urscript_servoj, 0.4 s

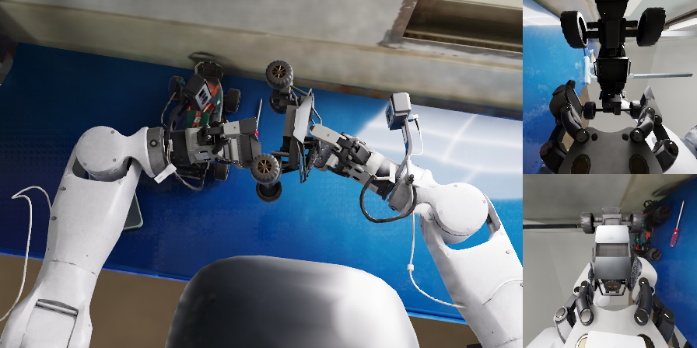R joints -59 -58 52 -83 34 -4 39, 484 -25 202, 41 91 -6, 0 -7 -100, 68. L joints 62 -78 -80 -61 -20 -12 -73, 476 64 193, 27 -96 6, 0 6 100, 106. Camera 128 8 1199, 27 4 -96, 15 -99 0
servoj([-1.0319, -1.0049, 0.9120, -1.4406, 0.5949, -0.0631, 0.6893]) # right
rq_move(112) # right
servoj([1.0763, -1.3659, -1.3998, -1.0723, -0.3537, -0.2124, -1.2714]) # left
rq_move(31) # left

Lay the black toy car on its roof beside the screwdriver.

rq_move(198) # right
servoj([1.0476, -1.4124, -1.3681, -1.0550, -0.3231, -0.2099, -1.2307]) # left
rq_move(33) # left
